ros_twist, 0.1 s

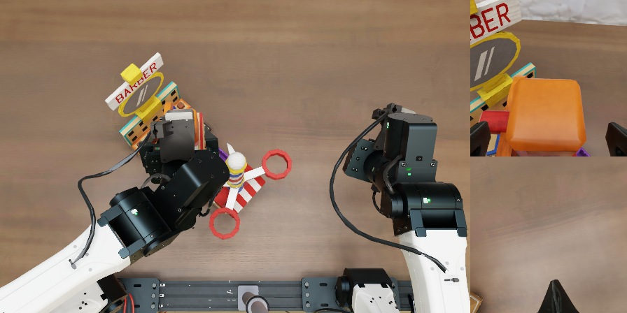R 258 -245 200, 57 0 -82, -25 -95 -18, 0. L 279 84 232, 87 4 -50, 6 -100 2, 81. Camera 32 -2 896, 29 -1 -96, 0 -100 1

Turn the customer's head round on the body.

right_twist: {linear: {x: 0.000, y: 0.000, z: 0.000}, angular: {x: 0.00, y: 0.00, z: 0.00}}
right_gripper: {position: 0.000}
left_twist: {linear: {x: 0.032, y: -0.003, z: 0.000}, angular: {x: -0.04, y: -0.07, z: -0.06}}
left_gripper: {position: 0.082}
